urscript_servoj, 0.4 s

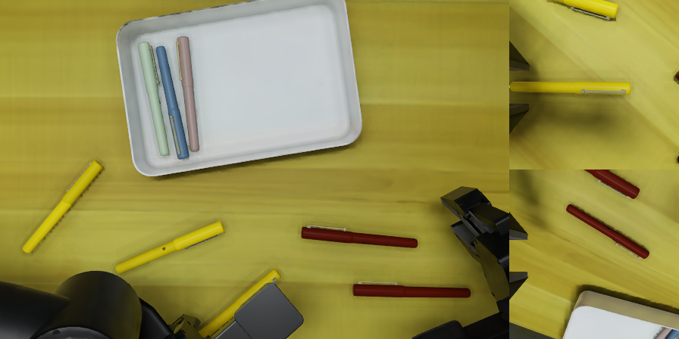R joints -109 -61 161 -151 -9 55 -3, 264 -206 102, 41 22 -88, 78 41 47, 33. L joints -60 38 -113 -130 121 35 76, 111 74 45, 0 0 -100, -76 -65 1, 34. Camera 300 2 698, 2 2 -100, 0 -100 -2
servoj([-1.9089, -1.0596, 2.8057, -2.6440, -0.1493, 0.9545, -0.0604]) # right
rq_move(177) # right
servoj([-1.0442, 0.6674, -1.9750, -2.2723, 2.1134, 0.6140, 1.3280]) # left
rq_move(175) # left

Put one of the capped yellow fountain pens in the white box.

rq_move(179) # right
servoj([-1.0656, 0.6453, -2.0293, -2.2386, 2.0794, 0.5877, 1.2775]) # left
rq_move(179) # left
